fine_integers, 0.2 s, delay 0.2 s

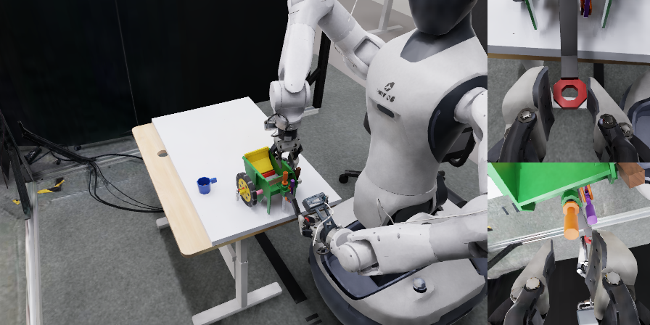R 378 -92 208, 0 4 -100, -97 26 1, 27. L 368 30 76, 7 -93 -37, -100 -8 0, 28. Camera 880 695 971, -32 -71 -63, -91 41 0
37795,-9196,20809,-18979,24746,491,2677,36778,3007,7648,15512,-14304,10546,2768

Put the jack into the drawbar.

37793,-8942,18615,-18922,24873,429,2712,36715,2821,7939,15462,-14245,10577,0
